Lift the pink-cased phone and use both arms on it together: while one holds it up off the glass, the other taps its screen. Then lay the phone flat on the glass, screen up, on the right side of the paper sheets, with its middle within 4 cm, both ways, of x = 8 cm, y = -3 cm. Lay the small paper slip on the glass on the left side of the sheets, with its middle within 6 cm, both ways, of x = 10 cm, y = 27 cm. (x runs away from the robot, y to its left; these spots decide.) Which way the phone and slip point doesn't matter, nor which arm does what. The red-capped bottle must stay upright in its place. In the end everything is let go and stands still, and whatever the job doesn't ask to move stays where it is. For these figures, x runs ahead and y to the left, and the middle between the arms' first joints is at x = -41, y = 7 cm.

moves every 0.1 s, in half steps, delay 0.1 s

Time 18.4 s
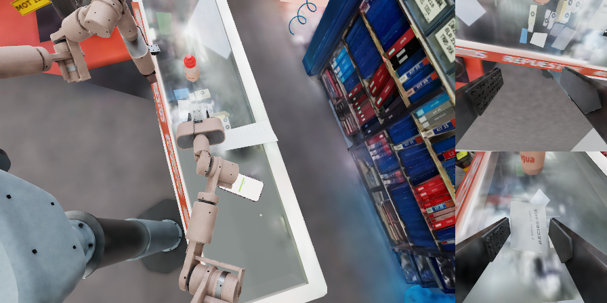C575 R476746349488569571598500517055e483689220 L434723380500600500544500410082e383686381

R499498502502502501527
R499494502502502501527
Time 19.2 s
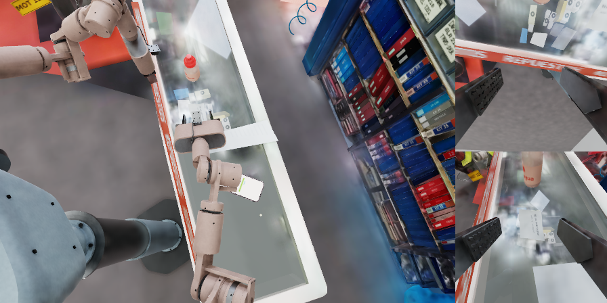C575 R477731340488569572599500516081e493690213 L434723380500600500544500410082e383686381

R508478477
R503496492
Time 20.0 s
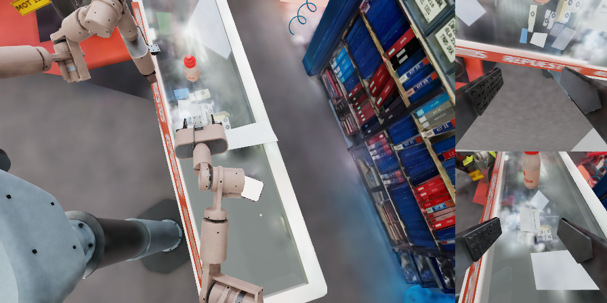C575 R478728337488569571599500516081e496690211 L434723380500600500544500410082e383686381

hold
hold
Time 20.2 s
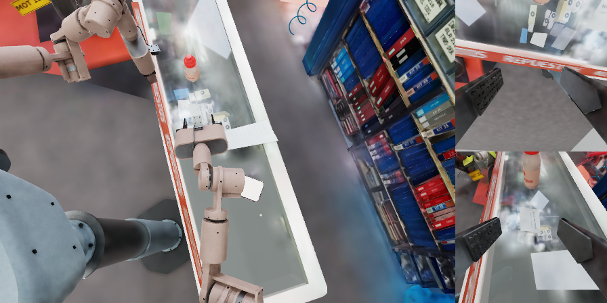C575 R478728337488569572599500516081e496690211 L434723380500600500544500410082e383686381

hold
hold
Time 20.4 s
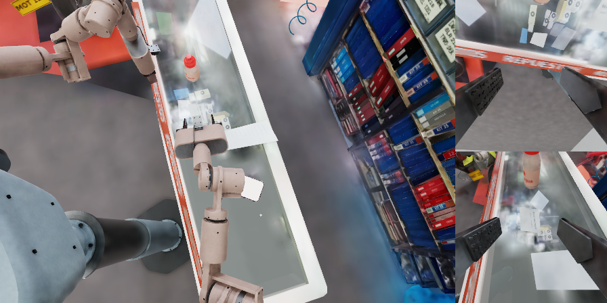C575 R478728337488569572599500516081e496690211 L434723380500600500544500410082e383686381

hold
hold
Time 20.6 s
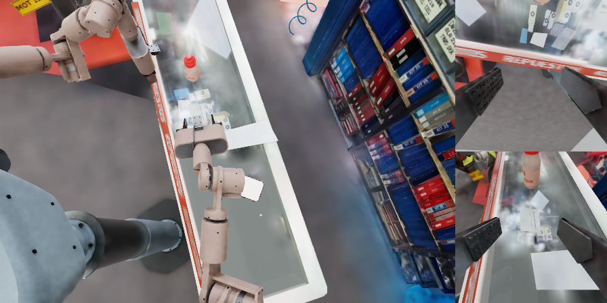C575 R478728337488569571599500516081e496690211 L434723380500600500544500410082e383686381

done
